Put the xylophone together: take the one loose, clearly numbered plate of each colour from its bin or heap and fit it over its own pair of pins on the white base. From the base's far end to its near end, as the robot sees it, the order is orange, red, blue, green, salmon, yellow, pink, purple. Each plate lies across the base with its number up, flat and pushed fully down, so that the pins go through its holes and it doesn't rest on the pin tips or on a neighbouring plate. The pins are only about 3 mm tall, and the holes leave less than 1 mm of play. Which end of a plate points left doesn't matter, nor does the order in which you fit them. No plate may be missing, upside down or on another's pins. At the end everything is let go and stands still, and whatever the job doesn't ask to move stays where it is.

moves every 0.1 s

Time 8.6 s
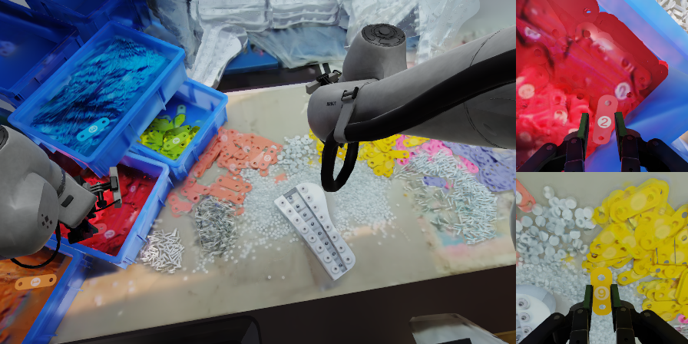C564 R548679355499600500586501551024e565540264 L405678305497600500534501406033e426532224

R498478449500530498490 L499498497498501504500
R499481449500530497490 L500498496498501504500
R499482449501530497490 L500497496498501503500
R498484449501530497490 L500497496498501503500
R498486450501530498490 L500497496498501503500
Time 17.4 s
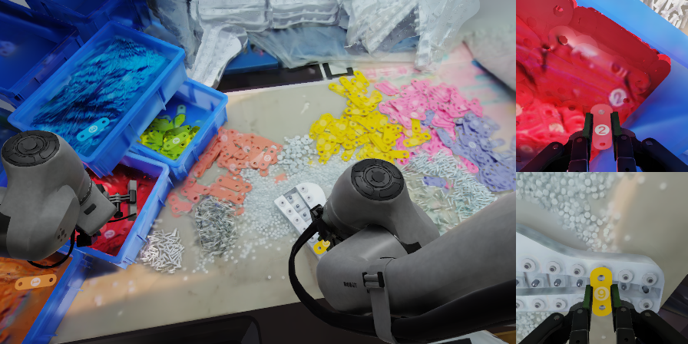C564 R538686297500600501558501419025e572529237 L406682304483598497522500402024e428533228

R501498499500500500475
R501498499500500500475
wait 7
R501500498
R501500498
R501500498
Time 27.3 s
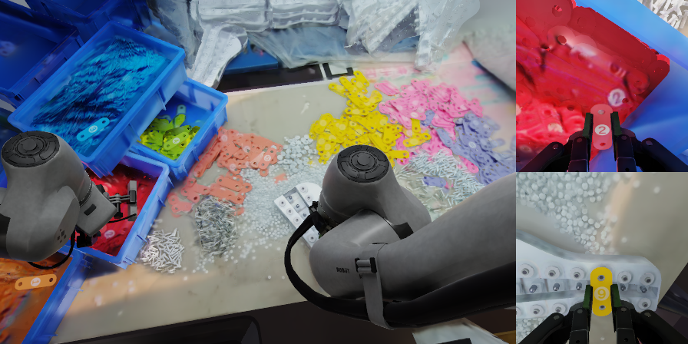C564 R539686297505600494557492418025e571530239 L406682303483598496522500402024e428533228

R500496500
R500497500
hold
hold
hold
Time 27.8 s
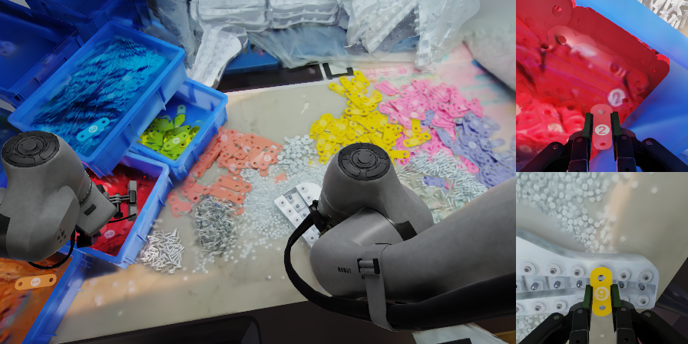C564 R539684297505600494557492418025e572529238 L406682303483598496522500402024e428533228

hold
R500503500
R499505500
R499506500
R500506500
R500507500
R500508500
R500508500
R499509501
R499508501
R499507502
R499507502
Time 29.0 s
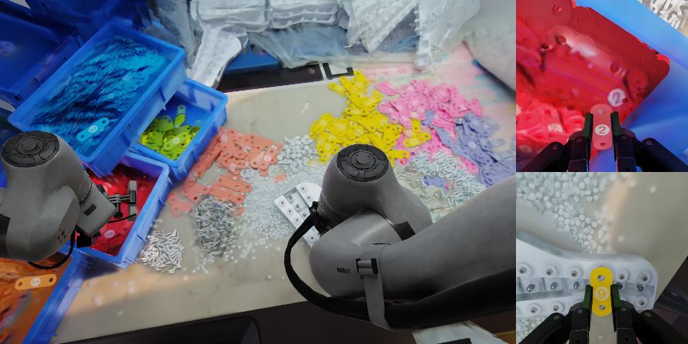C564 R539685297506600493557491419025e571530238 L406682303483598496522500402024e428533228

R498506503
R498506503
R498504503
R499503502
R499503501
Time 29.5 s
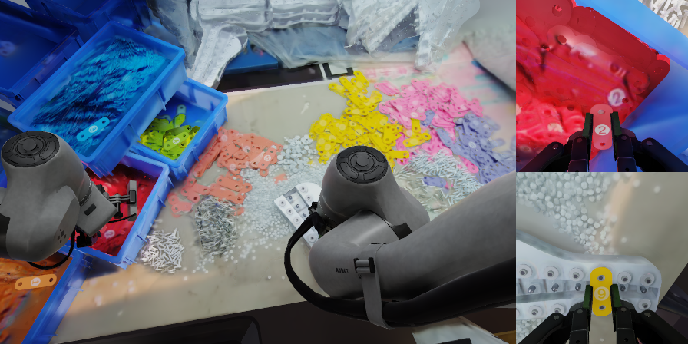C564 R539686297505600494557492419025e571530240 L406682303483598496522500402024e428533228

R500502501
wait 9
R500503500
R500505500
R500505500
R500505500
R500505500
R500505499
R500505499
R500505499
R500505499
R500505499
R500505499
R500505499
R500505499
R500505499
R500505499
R500494499
R500484499
R500484499
R501484499
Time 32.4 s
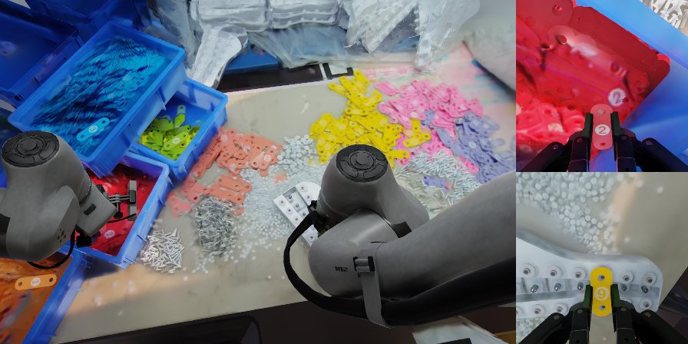C564 R538686298505600495557493418025e571530240 L406682303483598496522500402024e428533228

R502489497
R502493496
R503497495
R502498495
R502498495
R502497496
R502496496
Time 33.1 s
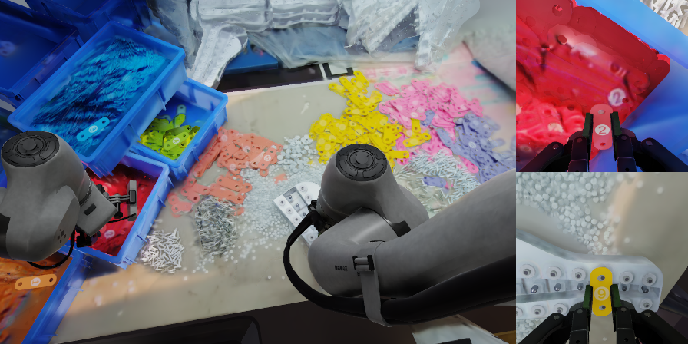C564 R539686298505600494557492418025e571530240 L406682303483598496522500402024e428533228

R501495497
R501495497
R501495497
R501495497
R501496497
R501496498
R501497498
R501499498
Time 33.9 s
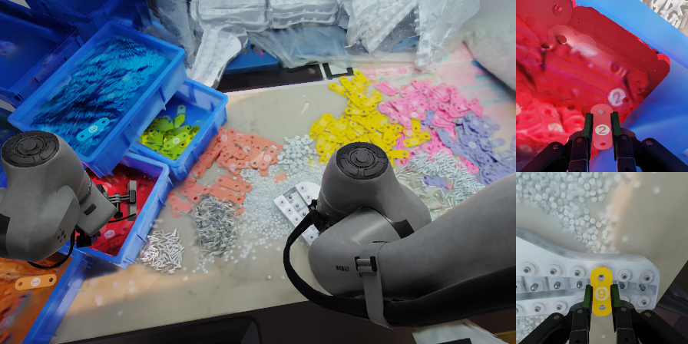C564 R539685298505600494557492419025e571530239 L406682303483598496522500402024e428533228

R501500498
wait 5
R499502502500499500490
R498504503
R498505503
R498505503
R498506503
R498507503
R499508504
R499509504
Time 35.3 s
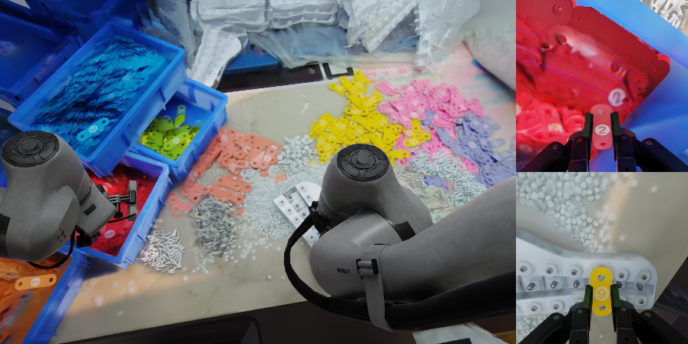C564 R539685297505600493557492419025e572530238 L406682303483598496522500402024e428533228

R498508504
R498507505
R498506505
R497506505
R497506506
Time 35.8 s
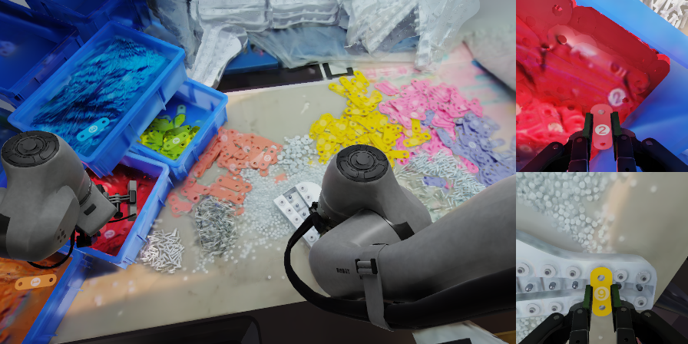C564 R539685296505600493557491419025e571530239 L406682303483598496522500402024e428533228

R498506505
R498505504
R499503503
R499503502
R500502501
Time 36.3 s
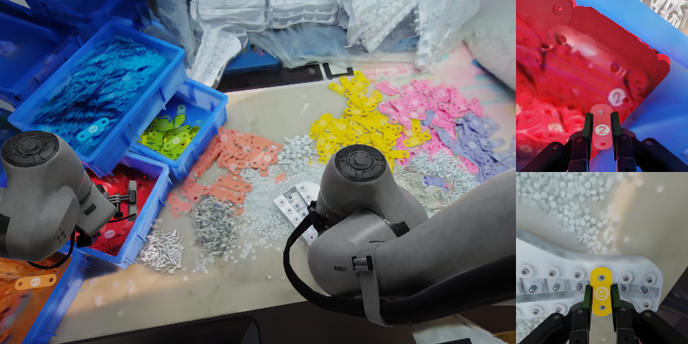C564 R539686298505600494558492419025e570530240 L406682303483598496522500402024e428533228

R500502500
R500502500
R500502500
R500502500
R500502500
R500502500
R500502500
R500502500
R500502500
R500504500
R500505500
R500505500
R500505500
R500505500
R500505500
R500505500
R500505500
R500505500
R500505500
R500505500
R500505500
R500505500
R500505500
R500505500
R500495500
R500484500
R500484500
R501485499499500499490
R502489497
R503494496
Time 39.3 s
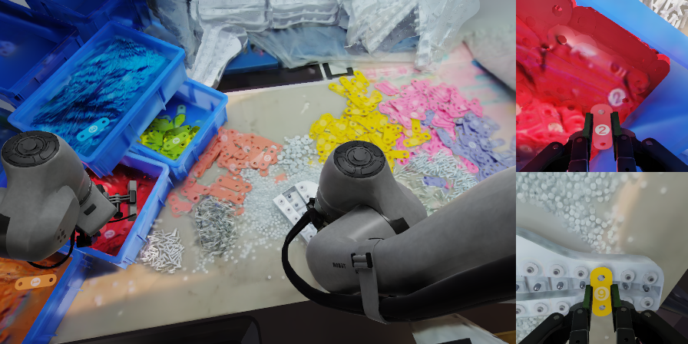C564 R538685299505600494558493419025e570530240 L406682303483598496522500402024e428533228

R503497495
R503498495
R503498496
R503497496
R502496497
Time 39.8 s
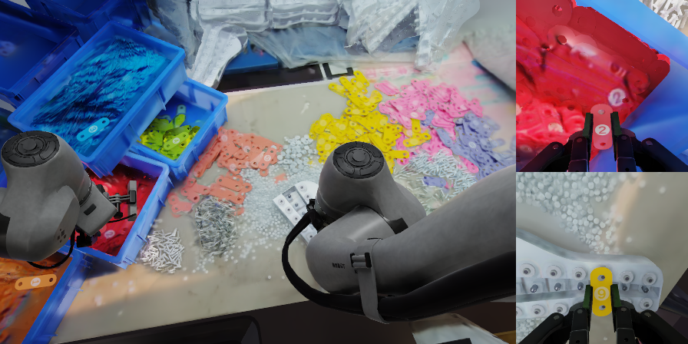C564 R538686298505600494558492419025e570530240 L406682303483598496522500402024e428533228

R502496497
R502496497
R502496497
R502496497
R502496497
R502496498
R501496499
R501496499
R501498499
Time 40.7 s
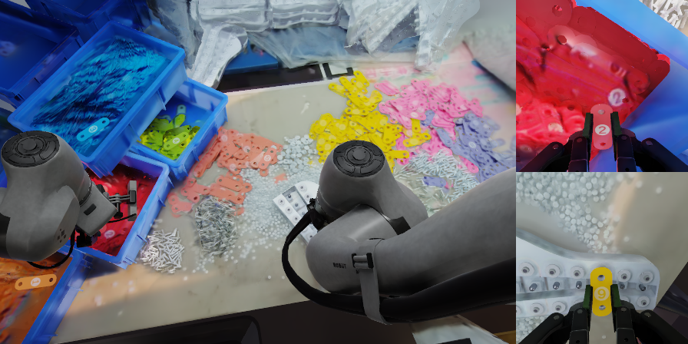C564 R538685298506600493558491419025e571530239 L406682303483598496522500402024e428533228

hold
hold
hold
hold
hold
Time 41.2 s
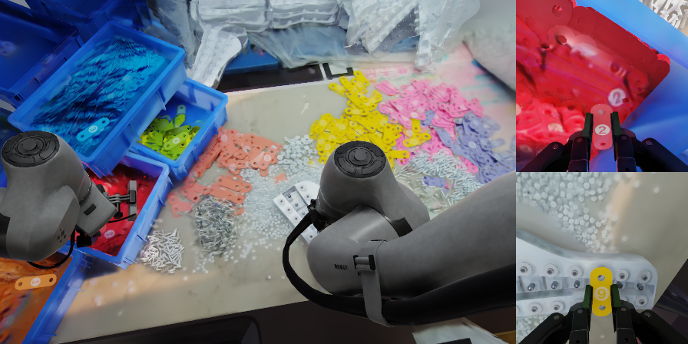C564 R539685298506600493558491419025e571530239 L406682303483598496522500402024e428533228

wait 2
R500502502
R499503502
R499504501
R499505501
R499506501
R499506502
R499507502
R498507503
R498507503
R498507503
R498507503
R498507503
R498506503
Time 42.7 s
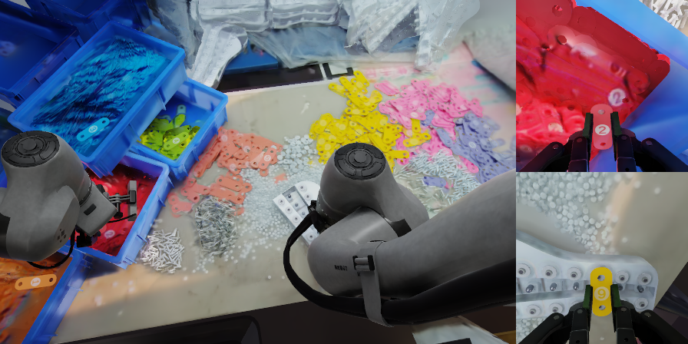C564 R539686297506600493558491419025e571530240 L406682303483598496522500402024e428533228

R499505502
R499504502
R499504502
R499504502
R499504501
R499504501
R499504501
R499503501
R499503501
R499503501
R499503501
R499500501
R499496501
R499496502
R498496503
R498497502
R498499502
R499499502
R499499502
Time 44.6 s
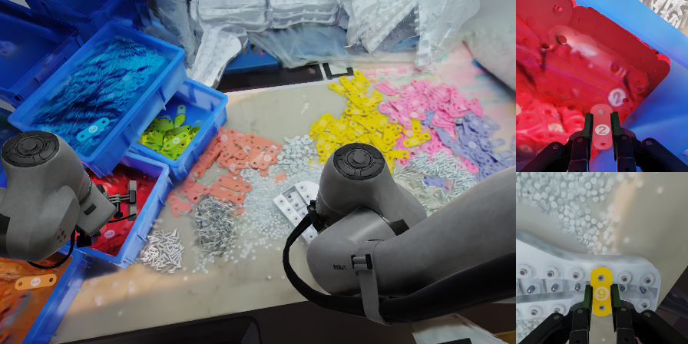C564 R539686298506600493558491419025e570530240 L406682303483598496522500402024e428533228

R499500502
R499501502
R499501502
R499502502
R499502502
R499502502
R499502501
R499502501
R499502501
R499502501
R499502501
R499502501
R499502501
R499502501
R499502501
R499502501
R499502501
R499504501
R499505501
R499505501
R499505501
R500505501
R500505501
R500505501
R500505501
R500505501
R500505501
R500505501
R500505501
R500505501
R500505501
R500505501
R500504501499500499514
R500502501499500499510
R500502501499500499510
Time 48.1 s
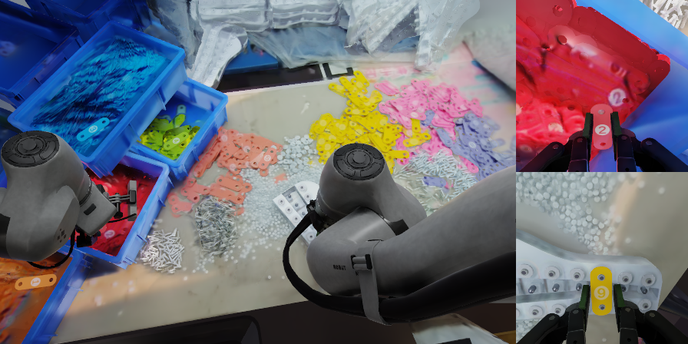C564 R538686298506600494558492419033e570530241 L406682303483598496522500402024e428533228

R500502501
R500495500
R500488500
R500485500
R500481500
R501482498502500502500
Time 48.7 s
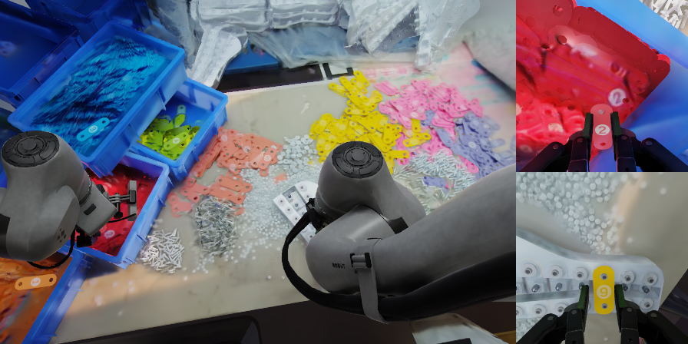C564 R538686299505600494558492419034e570530240 L406682303483598496522500402024e428533228

R502483497505500505500
R503486495505500505500
R503488494503500504500
R503489494502500503500
R502490496
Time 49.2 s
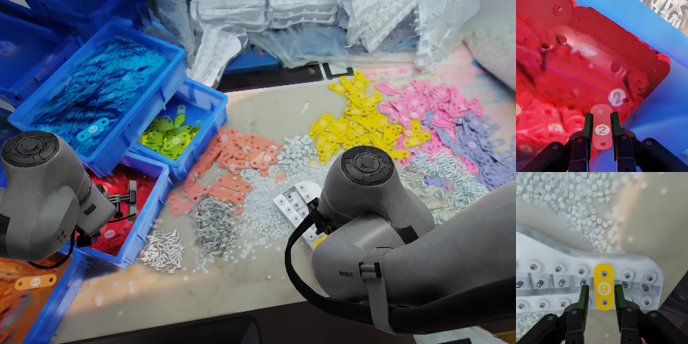C564 R538684299503600498558497419034e572529238 L406682303483598496522500402024e428533228

R502490497
R502491496
R502491497
R502493497
R502496498
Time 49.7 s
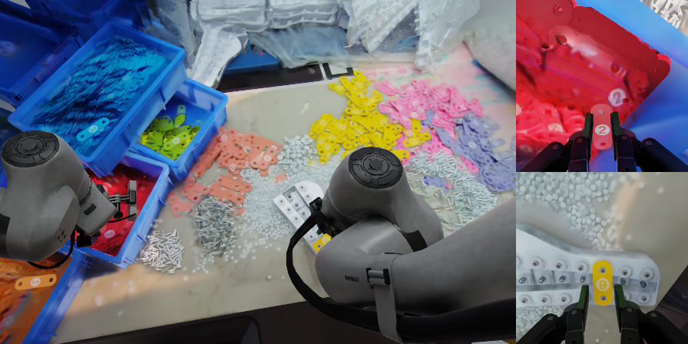C564 R538682298501600500558499418034e574529234 L406682303483598496522500402024e428533228

R501498498
hold
hold
hold
hold
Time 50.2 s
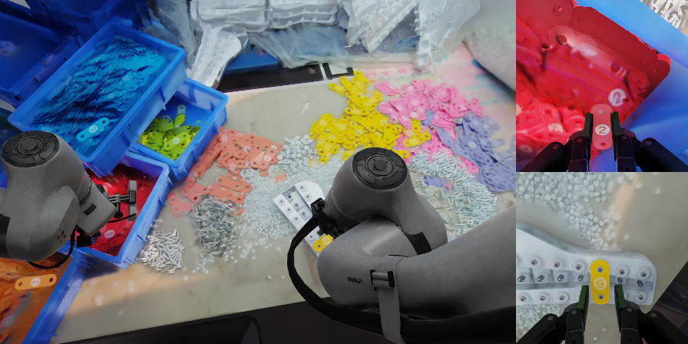C564 R539681298501600499558499419034e575528233 L406682303483598496522500402024e428533228

hold
R499501502
R499501502
R498501502
R498501502
R499501501
R499502501
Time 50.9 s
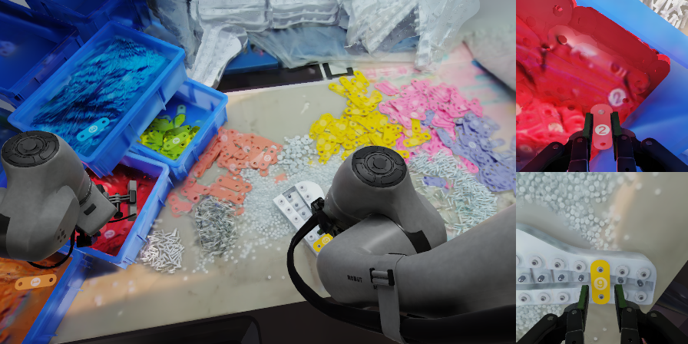C564 R539681298501600499558499419034e575529233 L406682303483598496522500402024e428533228

R499502500
R499502500
hold
hold
hold
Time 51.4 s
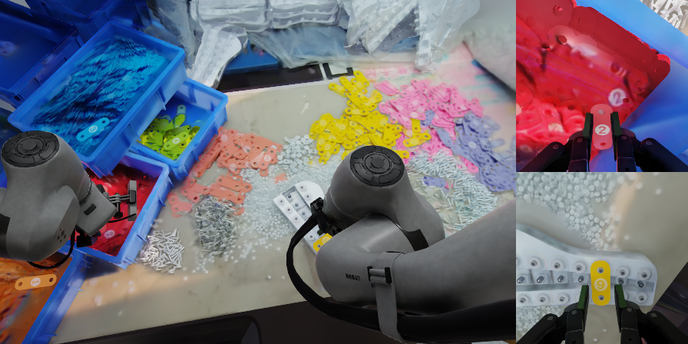C564 R539682298501600499558498419034e575529234 L406682303483598496522500402024e428533227

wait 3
R503492502 L500493500
R506485504 L500486500
R516479510500496500500 L502478500
R526473515500491500500 L504470501
R535473519501488500500 L514462502500499500490
R541476522501487500500 L523457503500498500490
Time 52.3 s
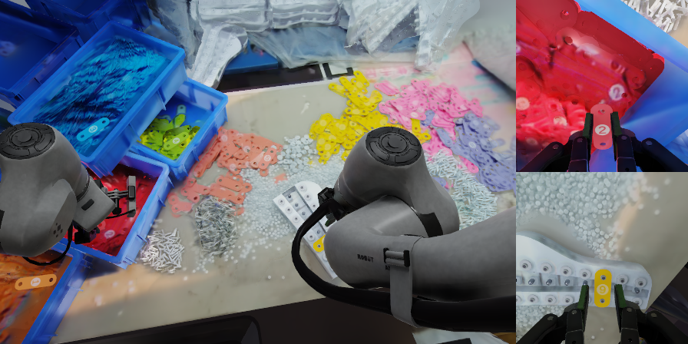C564 R542677302500600498563498422034e578528231 L407678304483599496522500402024e427532225

R544480522501486499500 L533459504500496500490
R545484522501485499500 L540463505500495501490
R545487523501484498500 L545470505500494501490
R545489523501484498500 L547476505499494501490
R546490523501484498500 L548481506499493501490
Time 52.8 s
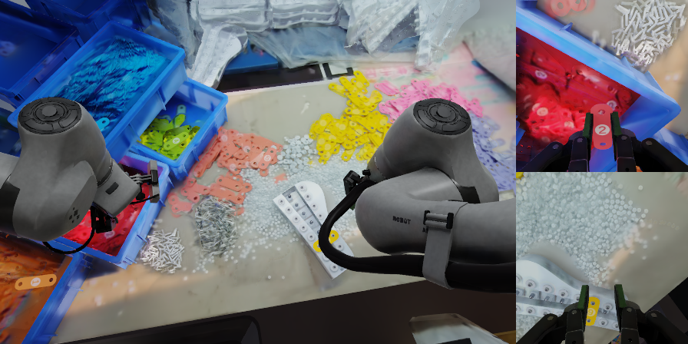C564 R558672312499600499577500436034e582528229 L422668307484599496526500403024e428530217

R546492524501485498500 L548484506499493500490
R546494524500485498500 L547486507499493500490
R546496525500485498500 L547488507499492501490
R546498525500484497500 L547491508499492501490
R546499525500484497500 L547494509499492501490
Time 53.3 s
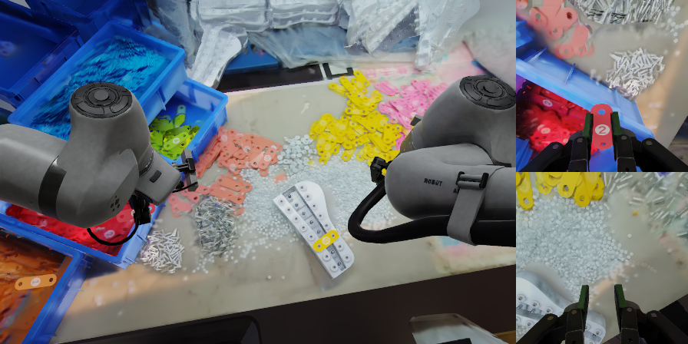C564 R573669321499600500587501451034e584528232 L440664309485599495532500405024e432530218

R546500525499484497500 L547496510499493501490
R546501526499485497500 L547497510499493502490
R545502526499485498500 L547497510499493502490
R544503526499485498500 L548498510498492502490
R544504526499486499500 L548499511498492501490
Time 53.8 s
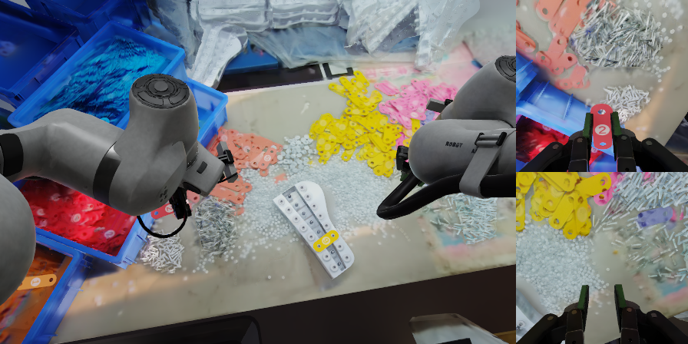C564 R588669330500600501595500469034e583529239 L458665312485599494537500407024e437532223

R544504526499486499500 L548499511499492501490
R544505526498486499500 L548500512499493501490
R544505526498485499500 L548500511499493502490
R544506526498485499500 L548501511499493502490
R544507526499485499500 L548502511499493502490
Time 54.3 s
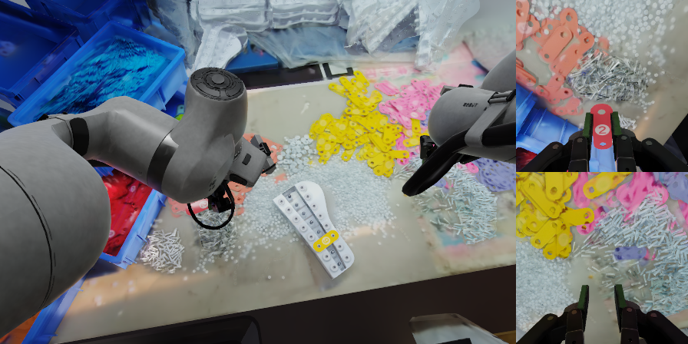C564 R602670339499600501599501487034e582532248 L475666315486599492543499410024e444535229

R544508526499485498500 L548502511499492502490
R544509526499486499500 L548503511499492502490
R544510526499486499500 L548503512499492502490
R544511526498486499500 L548504512499493501490
R543512526498485499500 L548505512499493501490
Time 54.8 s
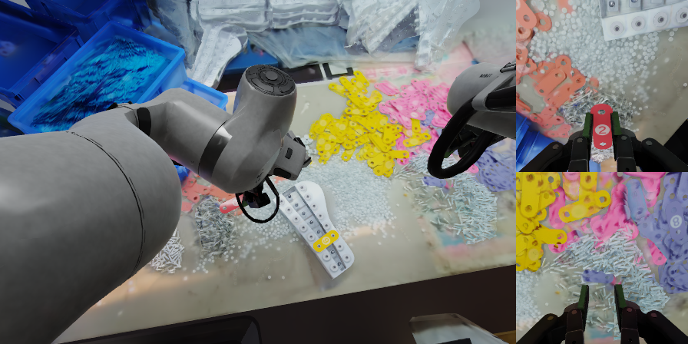C564 R616671347500600501600500504034e581536258 L491669317486599491548499412024e451539235

R541513526498485500500 L548506512499493502490
R541515527499485500500 L548506512499492502490
R541516527499486500500 L548507512499492502490
R541518526499486500500 L548508512499492502490
R540520526499486501500 L547509512500493502490
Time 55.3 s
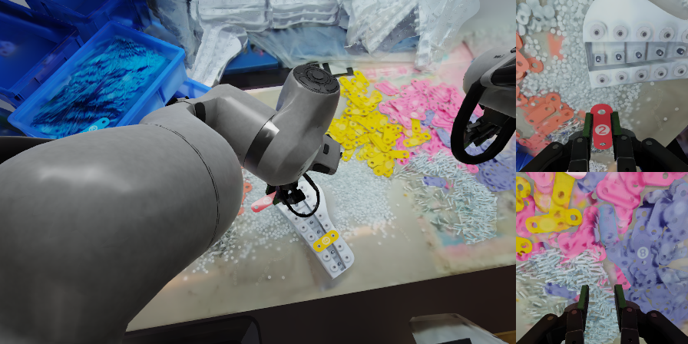C564 R632675357501600501597499524034e584543270 L510674320487599489554498416024e459547242

R529516519499490501500 L534506510500494502490
R526518517499491501500 L531506509500495502490
R523518516499492501500 L528506509500495502490
R522517515499492501500 L527505508500495502490
R518514511500494501500 L521502507500495502490
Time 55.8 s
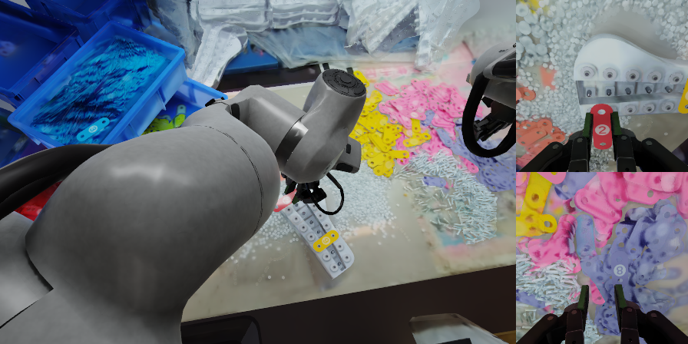C564 R640681363501600500593499536034e588549278 L520678322487599489557498418024e465554247

R515514508500496501500 L518503505500496501490
R511514506500497502500 L514502505500496501490
R510514505 L512502504500496501490
R509513504 L511502504500497502490
R509513504 L511501503500497502490
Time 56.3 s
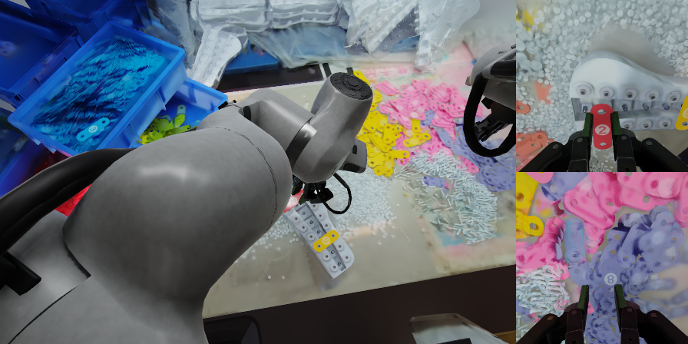C564 R643684365501600500592499539034e590553281 L524682323488599488558497419024e468558249

R509512504500499501500 L511501503500497502490
R509512504 L511500503500497502490
R508511503 L510500502500497502490
R507508502 L508497502
R506506501 L506495501
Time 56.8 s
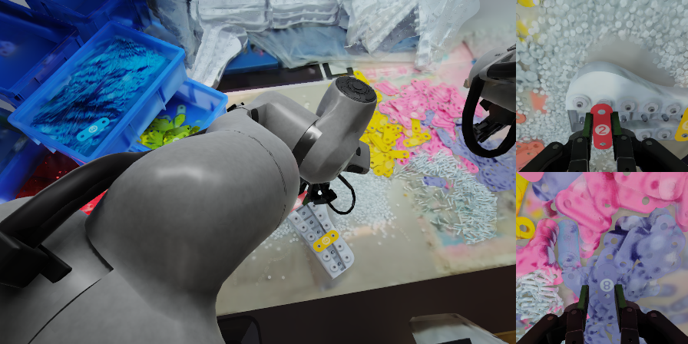C564 R644688366501600499591500541034e591555283 L526685324488598487559497419024e470561250

R506504501 L505493501
R505503501 L504492501
R505503500 L504492501
R504502500 L503492501
R502501500 L503493501
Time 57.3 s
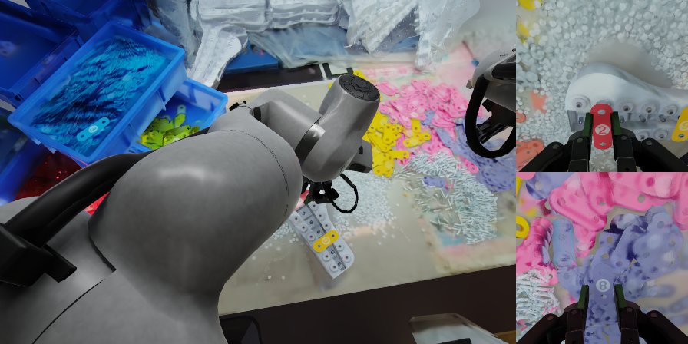C564 R645688365500600499592501540034e593556283 L527684324487598487560497420024e470561250

L501496501
L499498501
L498500501
L498500501
hold
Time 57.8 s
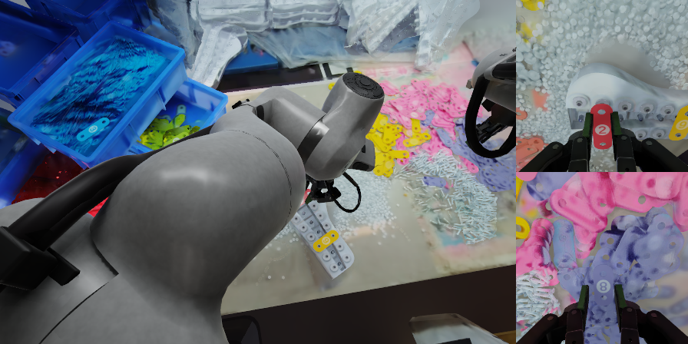C564 R645688366499600499592501540034e593556283 L527683324486598487561498421024e470561250

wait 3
L500505498500501500490
L499509498500502500490
L499509498
L499508499
L499505500
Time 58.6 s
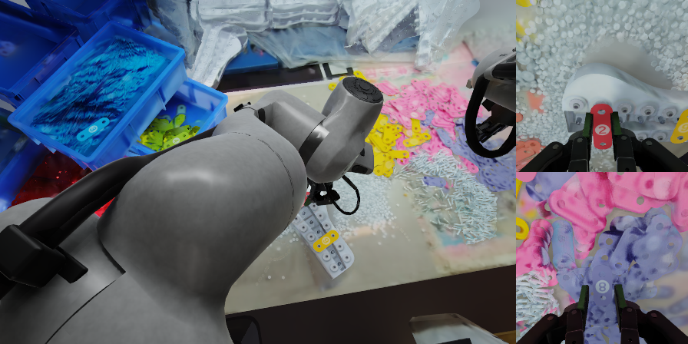C564 R645688366500600500592500540034e593556284 L527685323485598486560498420024e471562250

R501503499 L500503502
R502506499 L500503502
R502506500 L500502502
R501507500 L500503502
R501508500 L501503502
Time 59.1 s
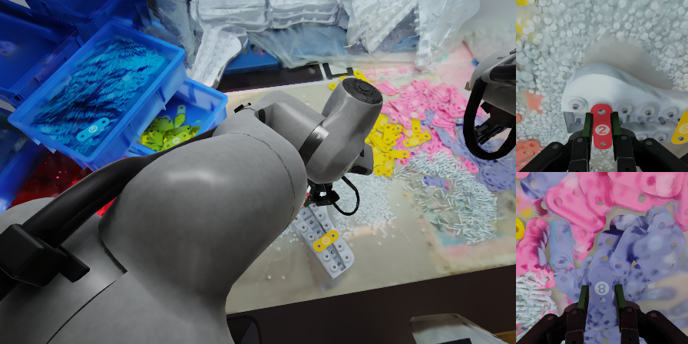C564 R646690366500600499592500540034e593557284 L527685323485598486560498420024e471562250

R501508501 L501504502
R500506501 L501504502
R499504502 L501504502
R499502503 L501504503
R499500503 L501504503
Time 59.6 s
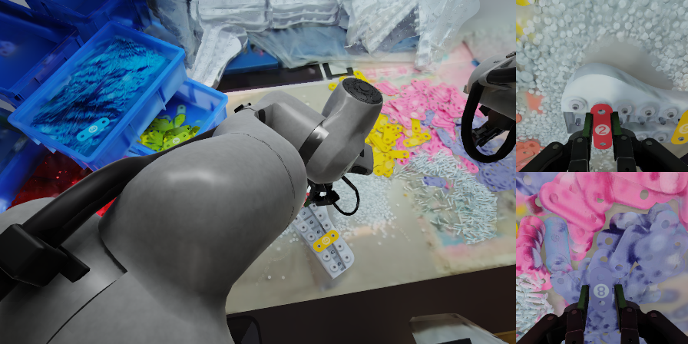C564 R646692365501600499592500540034e593558285 L527685323485598486560498420024e471562250

R499500503 L500504502
R499500503 L500503501
R499500503 L499502500
R499500503 L499502500
R499500502 L499502500
